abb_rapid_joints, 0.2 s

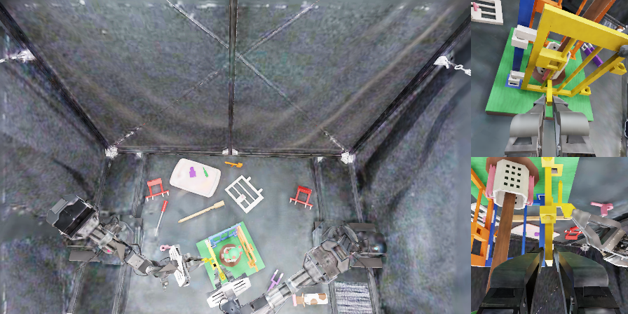R joints 33 32 -23 -48 87 -79, -125 29 181, 66 33 -68, -45 89 0, 9. L joints -32 -4 53 94 34 31, -91 102 99, 16 -78 -61, -84 -43 33, 6. Camera -197 -1 1249, 44 -2 -90, 2 -100 3
T_ROB_R: MoveAbsJ [33.3,31.6,-22.6,-47.8,87.4,-79.0], vmax, fine, tool0;
T_ROB_R: g_MoveTo 9.2;
T_ROB_L: MoveAbsJ [-32.0,-4.1,53.3,93.6,34.3,31.0], vmax, fine, tool0;
T_ROB_L: g_MoveTo 6.0;

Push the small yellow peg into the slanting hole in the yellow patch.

T_ROB_R: g_MoveTo 8.5;
T_ROB_L: MoveAbsJ [-31.6,-2.9,52.4,95.6,34.6,28.9], vmax, fine, tool0;
T_ROB_L: g_MoveTo 0.0;
